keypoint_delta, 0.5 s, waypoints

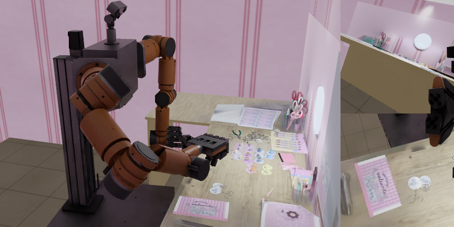R 145 750 1423, -14 98 17, -95 -8 -29, 51, tips -96 -73 150, -103 -124 153, -79 -143 151, -37 -90 44, -19 -109 35. L 109 839 1764, 95 18 -25, 5 -89 -46, 36, tips -97 78 145, -94 112 147, -69 129 147, -37 91 42, -18 109 35. Base. Camera 856, 0 34 94, 100 0 0

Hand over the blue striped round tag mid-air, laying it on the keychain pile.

R499495500496499499505500502t500500500i500500500m500500500r500500499l500500499 L500513502498484501506478492t500500500i500500499m500500500r500500500l500500500 B500500500
